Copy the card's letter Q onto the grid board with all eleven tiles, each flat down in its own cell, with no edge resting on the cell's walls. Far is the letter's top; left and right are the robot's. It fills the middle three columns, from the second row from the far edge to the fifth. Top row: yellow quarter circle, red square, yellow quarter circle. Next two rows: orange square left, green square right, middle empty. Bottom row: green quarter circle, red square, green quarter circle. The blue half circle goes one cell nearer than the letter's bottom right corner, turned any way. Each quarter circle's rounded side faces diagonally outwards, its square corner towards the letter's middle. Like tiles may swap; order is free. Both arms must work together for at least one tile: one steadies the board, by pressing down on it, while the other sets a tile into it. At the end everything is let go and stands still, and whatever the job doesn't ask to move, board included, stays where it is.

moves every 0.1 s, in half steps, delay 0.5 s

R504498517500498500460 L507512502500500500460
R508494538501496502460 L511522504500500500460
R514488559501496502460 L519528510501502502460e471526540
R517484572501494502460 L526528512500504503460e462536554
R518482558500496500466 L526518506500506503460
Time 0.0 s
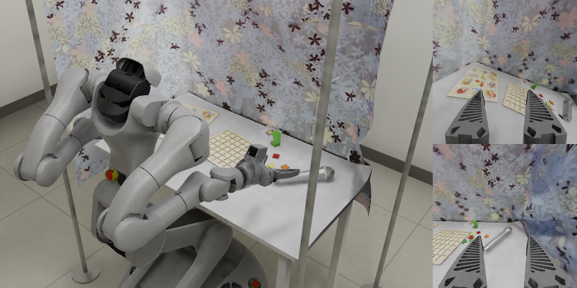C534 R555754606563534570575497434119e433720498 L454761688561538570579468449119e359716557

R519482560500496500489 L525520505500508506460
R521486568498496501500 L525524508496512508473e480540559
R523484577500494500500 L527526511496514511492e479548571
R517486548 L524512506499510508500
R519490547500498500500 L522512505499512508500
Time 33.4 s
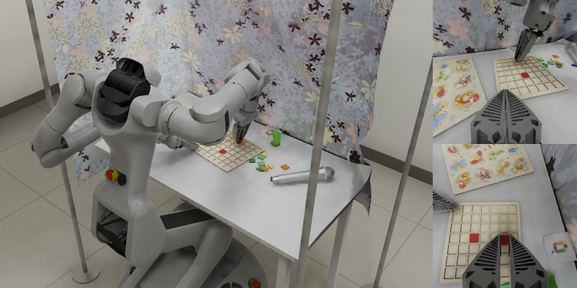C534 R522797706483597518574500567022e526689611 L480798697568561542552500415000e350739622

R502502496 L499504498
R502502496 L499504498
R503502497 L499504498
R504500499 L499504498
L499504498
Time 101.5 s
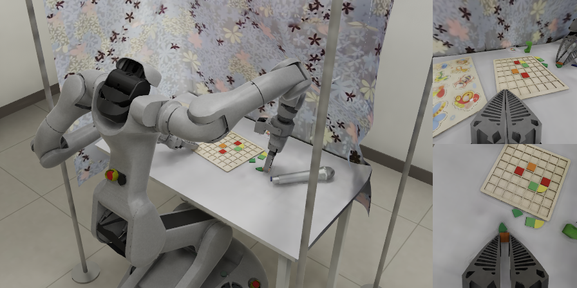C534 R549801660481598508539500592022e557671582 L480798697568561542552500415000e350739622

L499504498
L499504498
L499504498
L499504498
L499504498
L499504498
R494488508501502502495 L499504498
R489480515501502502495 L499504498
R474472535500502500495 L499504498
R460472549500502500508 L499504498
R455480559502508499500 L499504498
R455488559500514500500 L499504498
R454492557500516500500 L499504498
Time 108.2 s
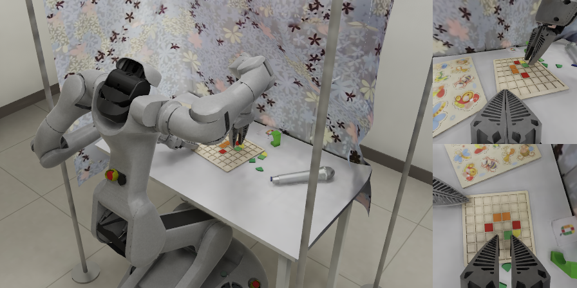C534 R523793688492599511582500557031e536681606 L480798697568561542552500415000e350739622

R528498458493516498500 L499504498
R534498450493520498500 L499504498
R537500448492520496500e520478480 L499504498
R528500458495514497500e514472486 L499504498
R523496478499508496500 L499504498
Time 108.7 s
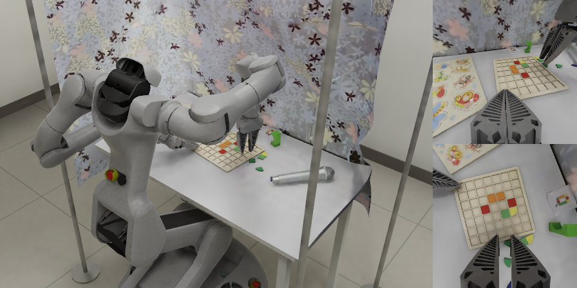C534 R530793678497600507589500545031e542678601 L480798697568561542552500415000e350739622

R519498482499508498500 L499504498
R516502479497508500500 L499504498
R514500480497506500500e506478492 L499504498
R511500482e505474493 L499504498
R506494498503502500500 L499504498
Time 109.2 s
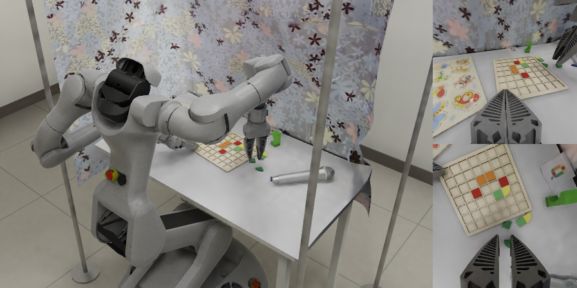C534 R537793667500600502595500532031e546676597 L480798697568561542552500415000e350739622

L499504498
R505500496 L499504498
R505502496 L499504498
R506504492e499484498 L499504498
R508502494500502500500e497480500 L499504498
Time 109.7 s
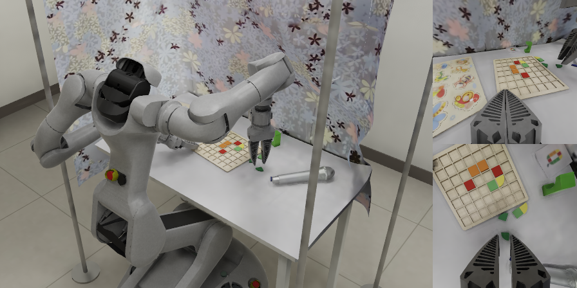C534 R540794662500600500596500528031e548673595 L480798697568561542552500415000e350739622

R498496504 L499504498
R498496507 L499504498
R498498504 L499504498
R498498504 L499504498
R498498504 L499504498
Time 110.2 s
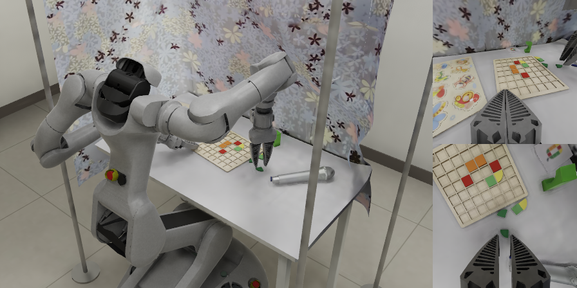C534 R542795659500600499596500527031e549672594 L480798697568561542552500415000e350739622

R498498504 L499504498
L499504498
L499504498
L499504498
L499504498
L499504498
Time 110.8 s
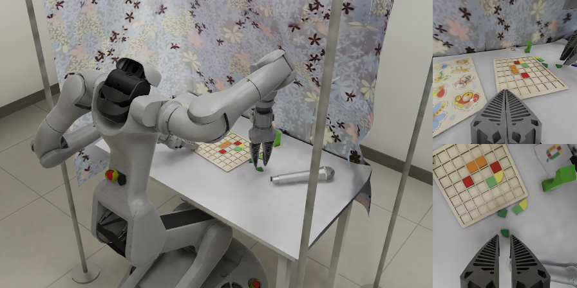C534 R542795660500600500596500527031e548671594 L480798697568561542552500415000e350739622

R499508508 L499504498
R496514514500502500500 L499504498
R493518514 L499504498
R492512506 L499504498
R494512502 L499504498
R496514501 L499504498
R494516502 L499504498
R497516503 L499504498
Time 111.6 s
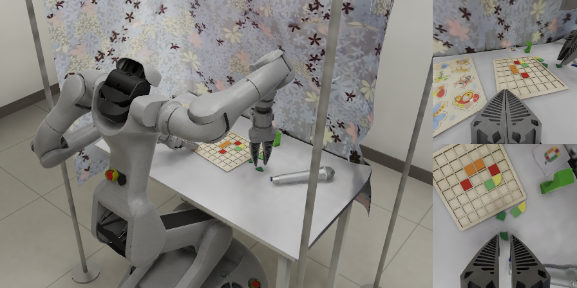C534 R542796663500600500597500526031e547672596 L480798697568561542552500415000e350739622

R498514501e492500509 L499504498
R500512500e492498506 L499504498
R497504505 L499504498
R497502503 L499504498
L499504498
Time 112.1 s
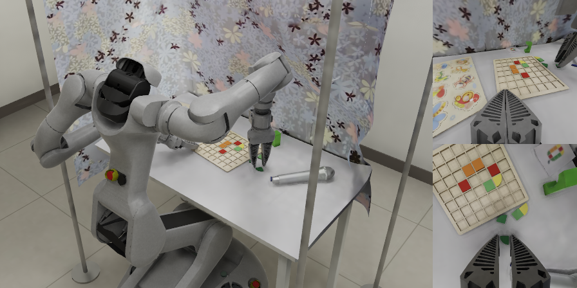C534 R541799664500600500597500526031e546674597 L480798697568561542552500415000e350739622

L499504498
L499504498
L499504498
L499504498
L499504498
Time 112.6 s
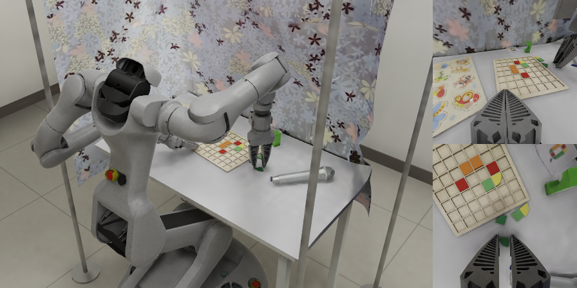C534 R541801664500600500597500526031e545674598 L480798697568561542552500415000e350739622

L499504498
L499504498
L499504498
L499504498
R500500500500502500489 L499504498
R500500500500502500489 L499504498
R501500502500500500493 L499504498
L499504498
L499504498
L499504498
L499504498
L499504498
L499504498
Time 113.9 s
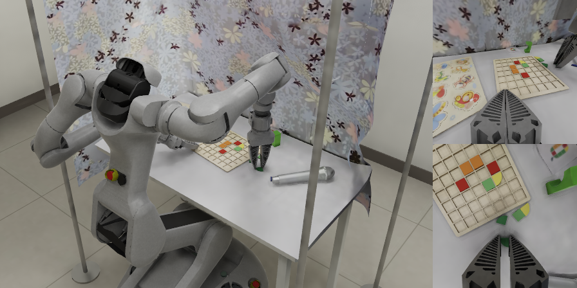C534 R540801664499600500597501526022e545674598 L480798697568561542552500415000e350739622

L499504498
L499504498
L499504498
L499504498
L499504498
R494488502499500498495 L499504498
R488478508499500498508 L499504498
R467470526502496499500 L499504498
R453470540503492500500 L499504498
R464480528 L499504498
R464488528500486500500 L499504498
R451490539500476500500 L499504498
R447492540500476500500 L499504498
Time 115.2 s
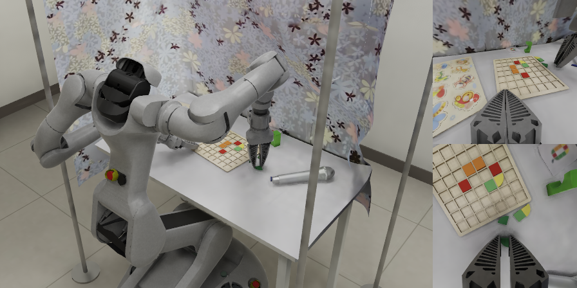C534 R538798665500600499596500527022e543673600 L480798697568561542552500415000e350739622

R446498541500472500500e453496532 L499504498
R441502545503466500500e451500531 L499504498
R456498538503474500500 L499504498
R461500531502480499500 L499504498
R465502530502480499500 L499504498
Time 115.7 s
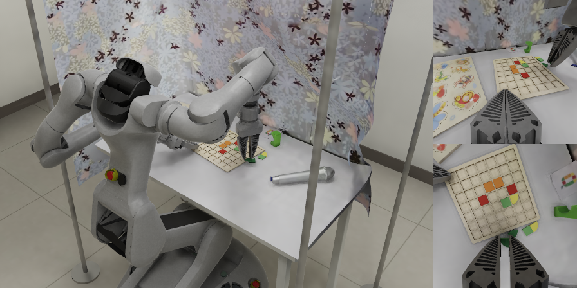C534 R527795673500600499591500540022e536673606 L480798697568561542552500415000e350739622

R460506526501480502500 L499504498
R476504518500486500500 L499504498
R479506515500490500500e487526506 L499504498
R482508516500494500500e490530506 L499504498
R482512507498496501500 L499504498
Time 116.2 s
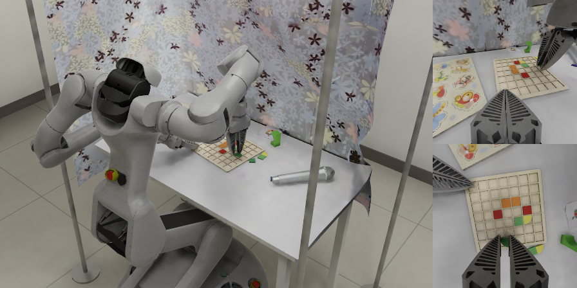C534 R516795681501600500580500559022e527674612 L480798697568561542552500415000e350739622

R485510507 L499504498
R485506507501496502500 L499504498
R488506508 L499504498
R492504506e497518500 L499504498
R492506506e496524501 L499504498
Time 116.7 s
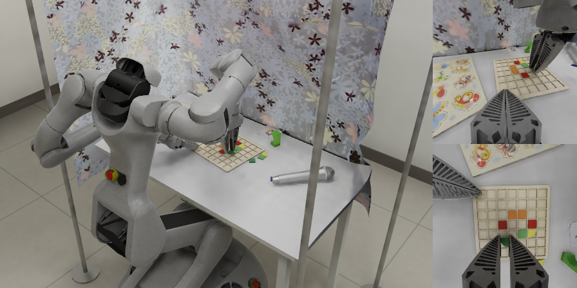C534 R511797685501600500575500566022e522679614 L480798697568561542552500415000e350739622

R494512500 L499504498
R496510498 L499504498
R497504500 L499504498
L499504498
L499504498
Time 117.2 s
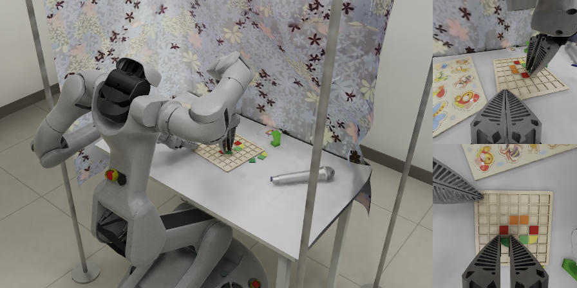C534 R509798687500600501574499568022e520681615 L480798697568561542552500415000e350739622

L499504498
L499504498
L499504498
L499504498
L499504498
L499504498
L499504498
L499504498
L499504498
R498500501 L499504498
R497500503500498500500 L499504498
L499504498
L499504498
L499504498
L499504498
L499504498
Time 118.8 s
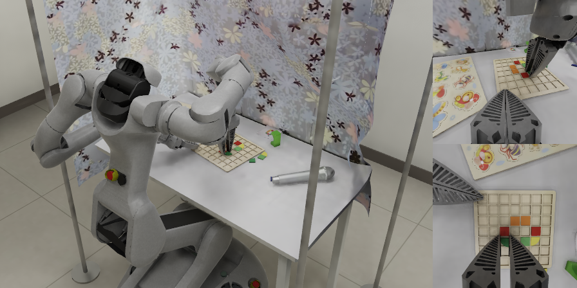C534 R509799687500600500574500568022e520683615 L480798697568561542552500415000e350739622

L499504498
L499504498
L499504498
L499504498
L499504498
L499504498
L499504498
R500500500500500500514 L499504498
R500500500500500500505 L499504498
L499504498
L499504498
L499504498
L499504498
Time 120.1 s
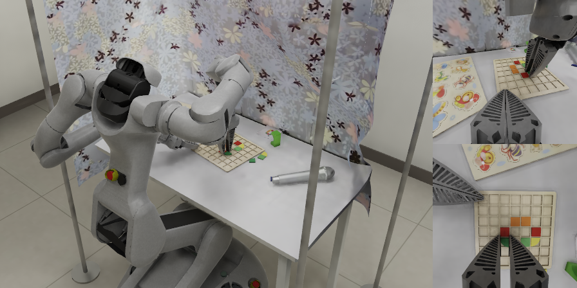C534 R508799687500600500573500568026e520683615 L480798697568561542552500415000e350739622

L499504498
L499504498
L499504498
R500486500 L499504498
R500470500 L499504498
R509446495 L499504498
R518432490 L499504498
R516452494 L499504498
R507478499 L499504498
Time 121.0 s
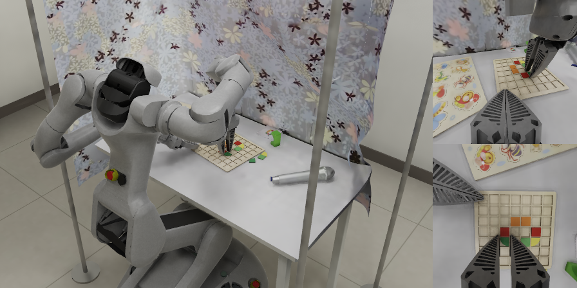C534 R508799687500600500573500568027e520682615 L480798697568561542552500415000e350739622

R496494498 L499504498
R495496497 L499504498
R495496497 L499504498
R499496498 L499504498
L499504498
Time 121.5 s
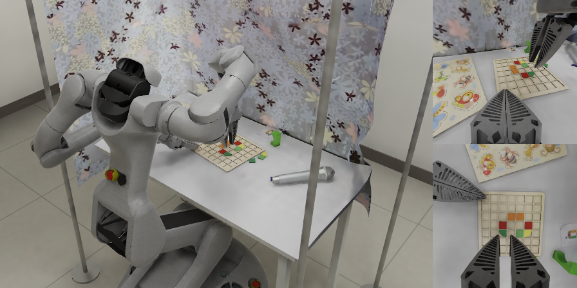C534 R511789686501600501573499568027e523675614 L480798697568561542552500415000e350739622

Re500510500 L499504498
R504502499e502498499 L499504498
R520514493500496500500e513486494 L499504498
R530514501507492502500e528474484 L499504498
R543518495511492507500e549462471 L499504498
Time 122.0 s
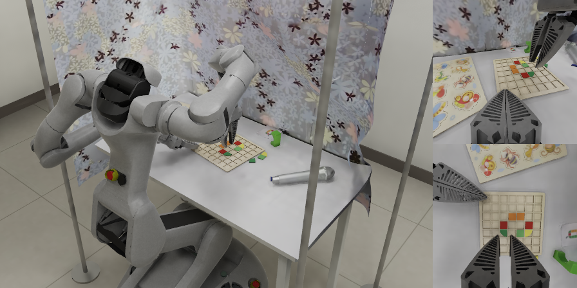C534 R511788686500600500573500568027e524674614 L480798697568561542552500415000e350739622

R554520483513496510500e560454460 L499504498
R554516478516500513500e561446451 L499504498
R550512473517506517500e560444444 L499504498
R547502476521514519500e558444438 L499504498
R544492478524522519500e552446435 L499504498
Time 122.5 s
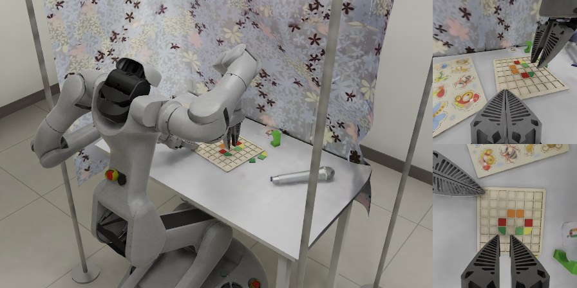C534 R517793683498600502571500570027e529670610 L480798697568561542552500415000e350739622

R541482481523526517500e544450434 L499504498
R535476489521526516500e535460442 L499504498
R529478497518522511500e524470454 L499504498
R517482501512514508500e515482471 L499504498
R505490503507504502500e505492488 L499504498
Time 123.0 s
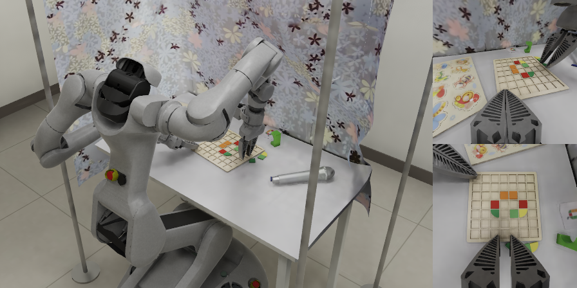C534 R530797675486597518578500563027e542658598 L480798697568561542552500415000e350739622

R498494504 L499504498
R495498504 L499504498
R498498504 L499504498
R498498504 L499504498
R497498505 L499504498
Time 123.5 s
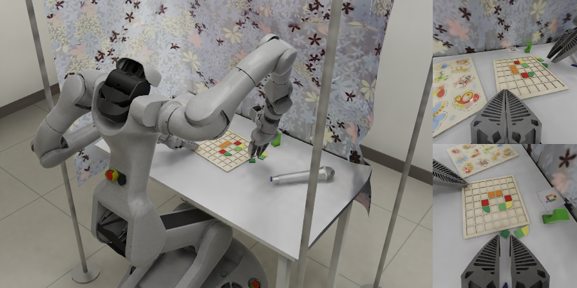C534 R537793673482593532587500549027e549651588 L480798697568561542552500415000e350739622

R497498503 L499504498
L499504498
L499504498
L499504498
L499504498
L499504498
R498506507500500500473 L499504498
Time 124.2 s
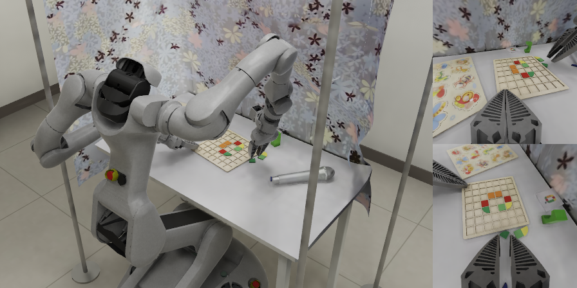C534 R537793673482593532587500549027e549651587 L480798697568561542552500415000e350739622

R495510512500500500473 L499504498
R493518511498500501491 L499504498
R495522507e514536498 L499504498
R494522502e518536493 L499504498
R502522496 L499504498
R502516496 L499504498
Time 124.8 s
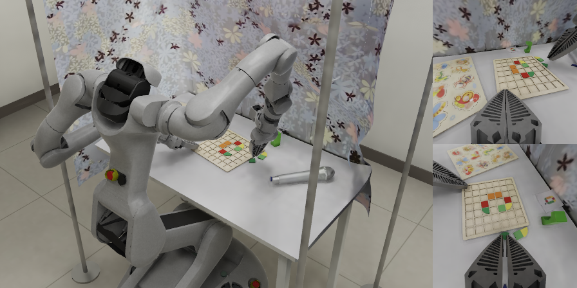C534 R536793675482593533587499550000e549652587 L480798697568561542552500415000e350739622

R500514497 L499504498
R500516497 L499504498
R499518498e509522495 L499504498
R499512498e510520494 L499504498
R505512490 L499504498
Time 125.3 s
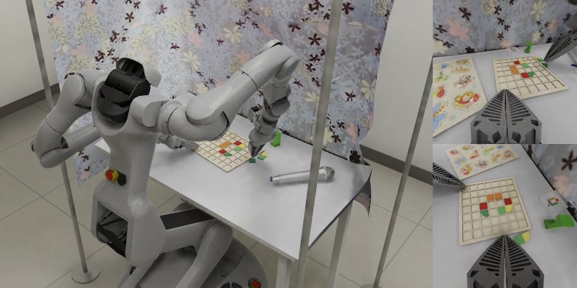C534 R535797677481593533587500550000e551658588 L480798697568561542552500415000e350739622

R505510493 L499504498
R502508496 L499504498
R502506496 L499504498
R502506496 L499504498
R502506496 L499504498
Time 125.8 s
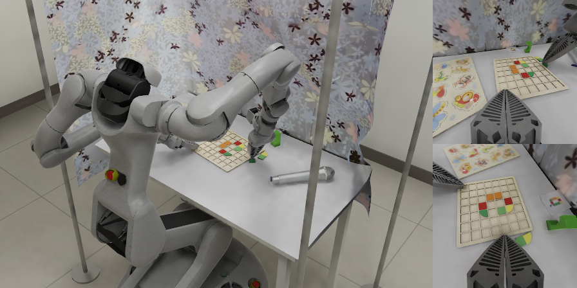C534 R535799677481593533587500550000e551660588 L480798697568561542552500415000e350739622

R502504496 L499504498
L499504498
L499504498
L499504498
L499504498
L499504498
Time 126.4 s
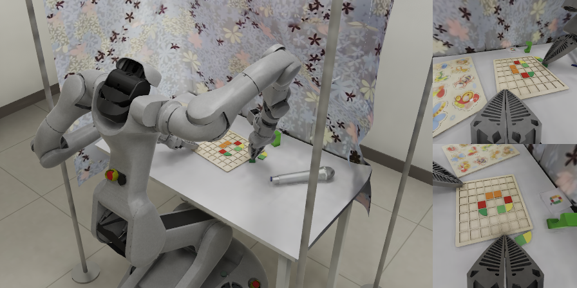C534 R535799677481593532587500550000e552661587 L480798697568561542552500415000e350739622

L499504498
R500502500 L499504498
L499504498
L499504498
L499504498
L499504498
L499504498
L499504498
L499504498
L499504498
L499504498
L499504498
R499500493 L499504498
R498500486 L499504498
R499500483 L499504498
R500500482 L499504498
R502494487 L499504498
R502488493 L499504498
R507474489500500500533e510486478 L499504498
R513462481500500500533e513476466 L499504498
R510472487501502502524 L499504498
R503486497501500502505 L499504498
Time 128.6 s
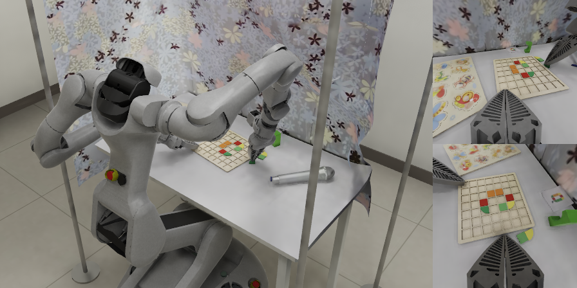C534 R535799674481593532587500550000e553660586 L480798697568561542552500415000e350739622

R500494500 L499504498
R501496502 L499504498
R503496503 L499504498
R503496503 L499504498
R500496503 L499504498
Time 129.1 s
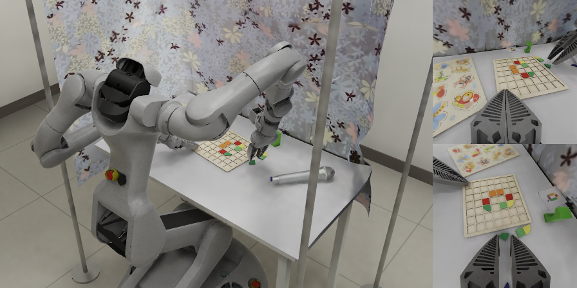C534 R536795671481593532587501550031e554657582 L480798697568561542552500415000e350739622

L499504498
L499504498
L499504498
L499504498
R499490498499502498495 L499504498
R497480497499504498495 L499504498
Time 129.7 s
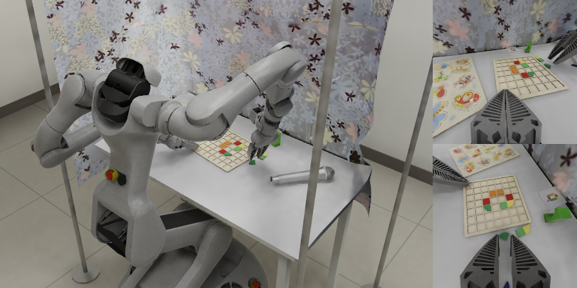C534 R536794671481593532587500550031e554656582 L480798697568561542552500415000e350739622

R498482494495514497500 L499504498
R497488497490522495500 L499504498
R496496493484526493500 L499504498
R495500491481530493500 L499504498
R498502491481532493500 L499504498
R498506491481534493500 L499504498
R495510488479532494500 L499504498
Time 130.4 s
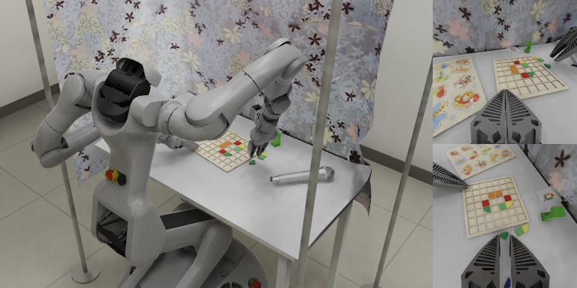C534 R536791671487595529592501540027e552654584 L480798697568561542552500415000e350739622

R494514487479532497500 L499504498
R494514490483526499500 L499504498
R492514491486520499500 L499504498
R491516492490512501500 L499504498
R491516492493506501500 L499504498
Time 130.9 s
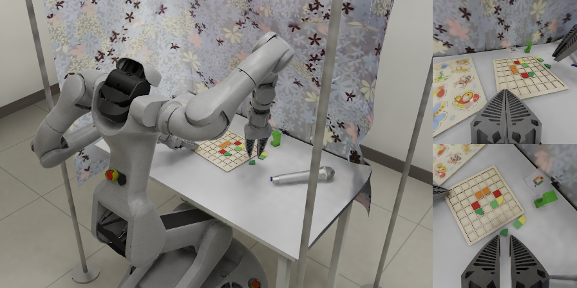C534 R536791669498599516599500511027e545654593 L480798697568561542552500415000e350739622

R492512491496504501500 L499504498
R494508492 L499504498
R495506494 L499504498
R495504494 L499504498
R496504495 L499504498
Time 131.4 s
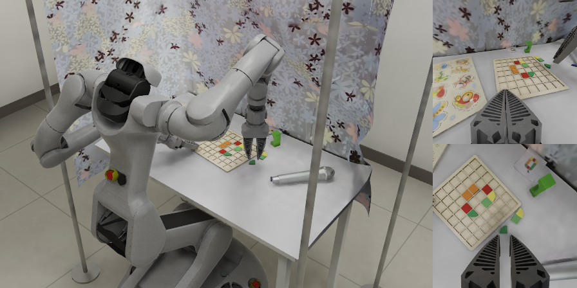C534 R535794669500600508600500498027e541658599 L480798697568561542552500415000e350739622

R496502495 L499504498
L499504498
L499504498
L499504498
L499504498
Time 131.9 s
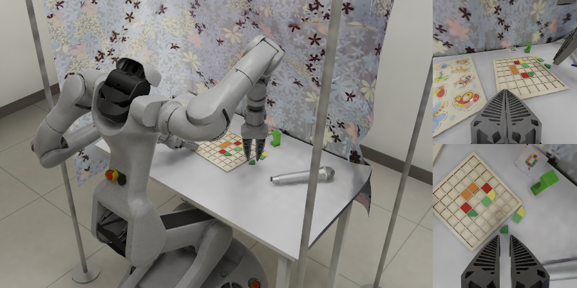C534 R535794668500600507600500497027e541659599 L480798697568561542552500415000e350739622

L499504498
L499504498
L499504498
R499508508500496500500 L499504498
R500516516500494500500 L499504498
R501518517500494500500 L499504498
R501516510 L499504498
R500514506 L499504498
R501512504 L499504498
R502512506 L499504498
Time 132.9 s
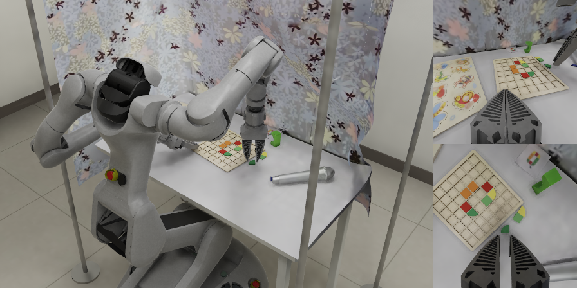C534 R535796669500600507600500499027e541660600 L480798697568561542552500415000e350739622

R504512507 L499504498
R504510505 L499504498
R504508502 L499504498
R506504500 L499504498
R507502502 L499504498
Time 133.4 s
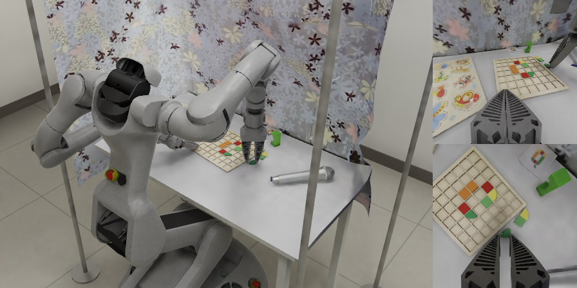C534 R534799670500600507600500500027e540664602 L480798697568561542552500415000e350739622

R505502503 L499504498
R505502503 L499504498
R507502502 L499504498
R507502502 L499504498
R505502503 L499504498
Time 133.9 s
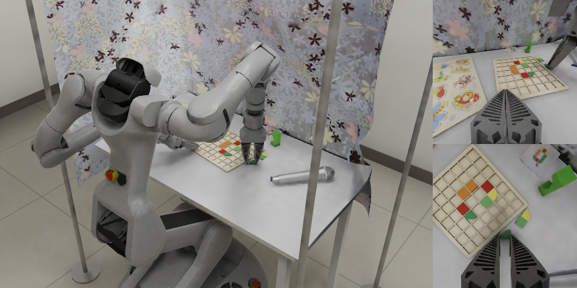C534 R534800671500600507600500500027e539665602 L480798697568561542552500415000e350739622

R505502503 L499504498
R504502502 L499504498
R506502500 L499504498
R506502500 L499504498
R504502502 L499504498
R504500502 L499504498
R506500500502498499493 L499504498
R506502500502498499493 L499504498
L499504498
L499504498
L499504498
L499504498
L499504498
L499504498
L499504498
L499504498
L499504498
L499504498
L499504498
L499504498
R501500502500500500506 L499504498
R501498502500500500506 L499504498
R501492502500500500505 L499504498
R502486499 L499504498
R501472486 L499504498
R501460473 L499504498
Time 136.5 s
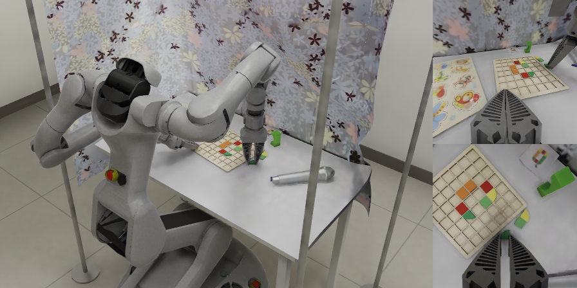C534 R535800671500600507600500501021e540665602 L480798697568561542552500415000e350739622

R504468486 L499504498
R503482503 L499504498
R501494507 L499504498
R498496507 L499504498
R501496507 L499504498
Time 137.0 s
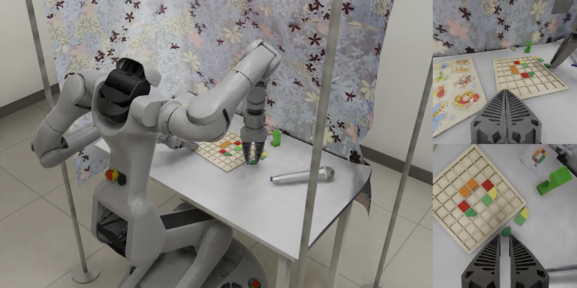C534 R535796667500600506600500501025e540662601 L480798697568561542552500415000e350739622

R500496506 L499504498
R500496506 L499504498
R500498503 L499504498
L499504498
L499504498
R501506510 L499504498
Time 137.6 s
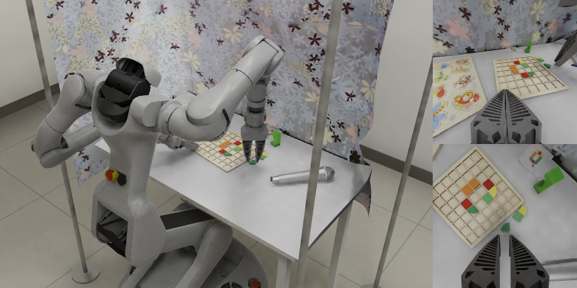C534 R535795667500600507600500501025e541659599 L480798697568561542552500415000e350739622

R503512516 L499504498
R499518514 L499504498
R498514504 L499504498
R499514498 L499504498
R499516496 L499504498
R500518497 L499504498
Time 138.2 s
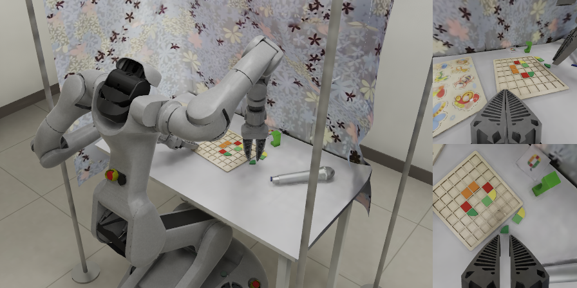C534 R535795670500600508600500500025e541660600 L480798697568561542552500415000e350739622

R502516499 L499504498
R500516497 L499504498
R502514493 L499504498
R504512492 L499504498
R504508492 L499504498
